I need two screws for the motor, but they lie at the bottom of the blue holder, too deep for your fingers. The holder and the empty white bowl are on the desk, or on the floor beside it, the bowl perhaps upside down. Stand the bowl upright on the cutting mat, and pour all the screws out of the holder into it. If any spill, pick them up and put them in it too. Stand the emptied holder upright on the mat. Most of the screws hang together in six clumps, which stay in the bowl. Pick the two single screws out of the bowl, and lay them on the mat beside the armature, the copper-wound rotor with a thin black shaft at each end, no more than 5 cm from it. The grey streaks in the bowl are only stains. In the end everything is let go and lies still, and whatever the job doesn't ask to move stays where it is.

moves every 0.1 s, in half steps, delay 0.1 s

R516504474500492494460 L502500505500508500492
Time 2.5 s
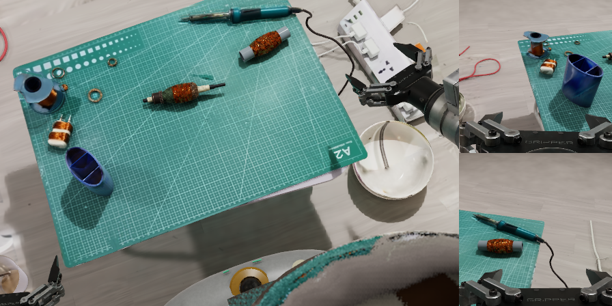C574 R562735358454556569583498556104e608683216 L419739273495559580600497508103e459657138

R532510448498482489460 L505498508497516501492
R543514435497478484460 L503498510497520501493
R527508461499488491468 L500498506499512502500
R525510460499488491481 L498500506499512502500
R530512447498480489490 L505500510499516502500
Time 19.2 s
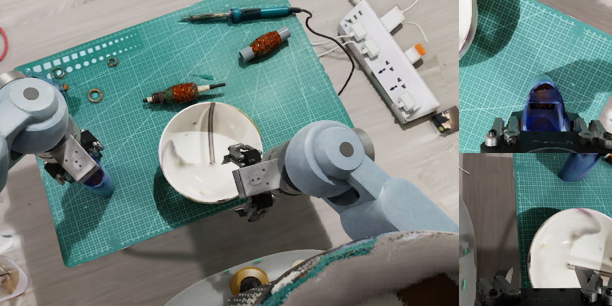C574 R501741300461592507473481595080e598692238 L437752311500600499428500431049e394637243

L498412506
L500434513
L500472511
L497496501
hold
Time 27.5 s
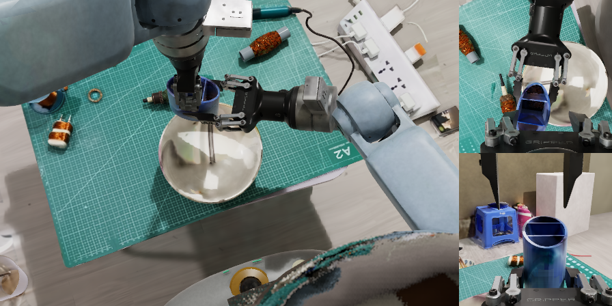C574 R484733337405525517517500599049e598693247 L488711331503600499498499400056e424594283

R512514507582482486490 L458500459501460509470e549398488
R499496502596476483490 L468500460502464505482
R499496502594478484490 L475500459501466503491
R498494499594478484490 L481502454499464502500e522454487
R499494497595476484490e530486522 L480502456499464502500e520458486
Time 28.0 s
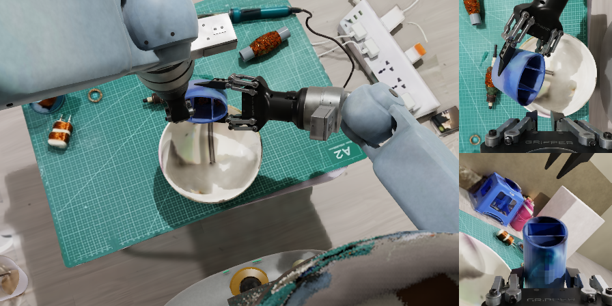C574 R487736339405525518496431573049e602691250 L482712321501600500533499406017e432573280

R499488497595476486490e541480532 L481500459499466502500
R500492496595474484490 L482500457499464502500
R496492494595474484490 L484502456500464500500e503476486
R498490495600474484490e557462560 L487502455500466500500e516468487
R497490490574480489490e553464554 L479500458501466503500
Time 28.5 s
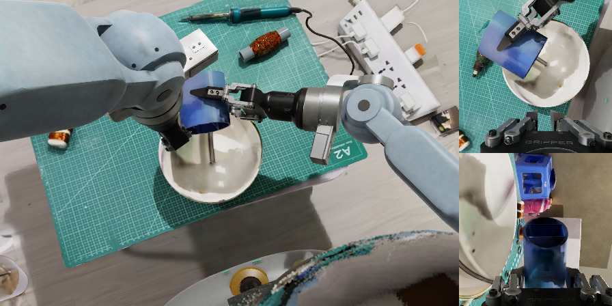C574 R487736340405524520474404492049e608688256 L479712310501600500563499422017e433566277

R492494480545484493490 L484500458499464502500
R487494478534488495490 L484500456498464499500
R492492482534488495490 L486502458500464500500
R494492483534490495490 L484502458500464500500
R492494480536490496490 L485502454500464500500
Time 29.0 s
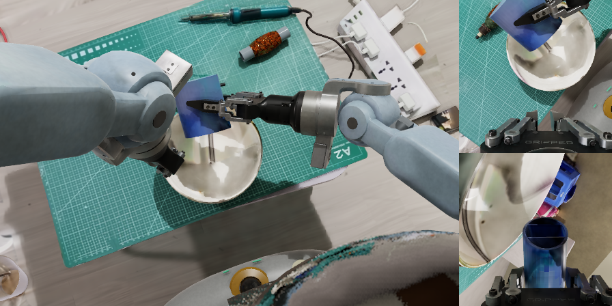C574 R486736338405524520469419450049e615683263 L476713300501600500584499446017e432563273

R492494476536488496490 L489500472499478502500
R493496474534488494490 L496498488e479510492
R493494474534488494490 L499498504e477514493
R491494473534490495490
R493498472534490495490
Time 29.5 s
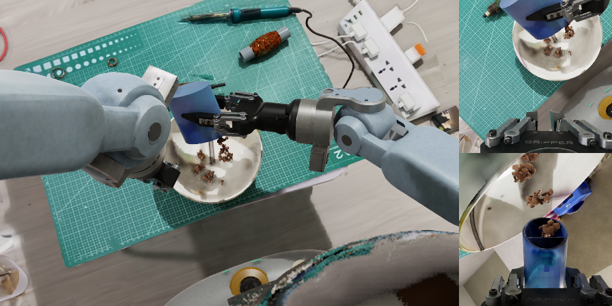C574 R483735335405523520470442424049e617682263 L474713295500600499590500457017e428563272

R495500468533488493490
R497500467530490494490
R496498471527492497490
R498502471520492497490
R498502476518492496490
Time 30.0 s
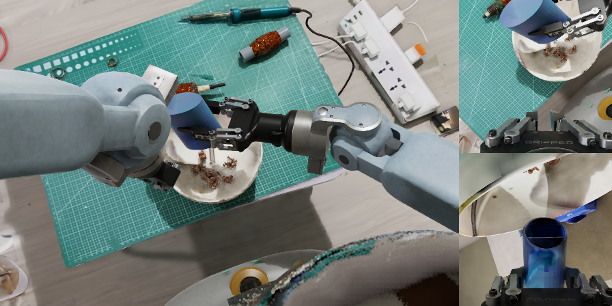C574 R482734330405522520473468409049e618681263 L474713296500600499591500458017e428564272

R500500477519492494490 Le489506496
R499500474519492494490 Le489506496
R500500477513494499490
R500502483
R502504488e508490512
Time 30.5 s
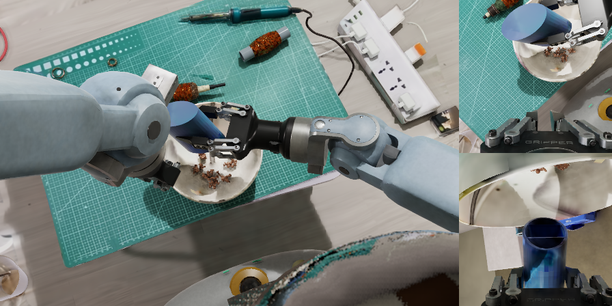C574 R481733327404522520476484404049e620680263 L475713296500600500591500458017e427564271

R503504491e508490514
R503504491
R503504493
R503502493
R504502495
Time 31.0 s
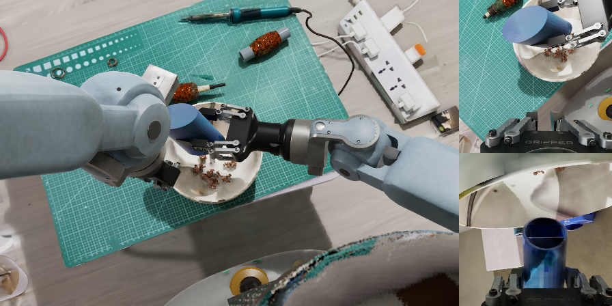C574 R481734326404522519477483404049e620679264 L475713296500600500591500458017e427564271

hold
hold
hold
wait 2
R498500499461508507490
R498500499420518515490
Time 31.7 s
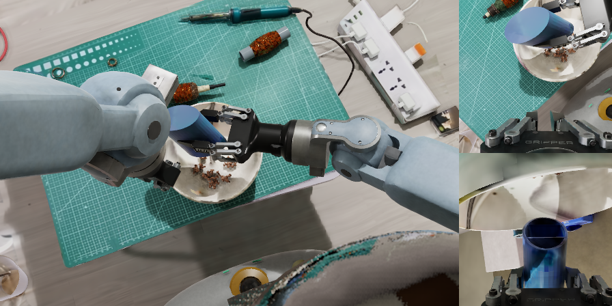C574 R481734325404522519476477406049e620679264 L475713296500600500591500458017e427565271

R499500502408522517490
R502502501408522517490
R502502501408522517490
R504504501408522517490
R504504501408522517490
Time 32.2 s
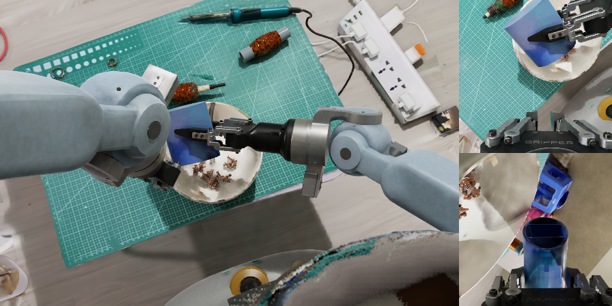C574 R481734325404522518472413460049e617683258 L475713296500600500591500458017e427565271

R504506501406522516490
R502506501406522516490e487508482
R502504501408522517490e498502495
R503508497419518512490 L510526508503508497500
R501506496425516513490 L521552518508514495500
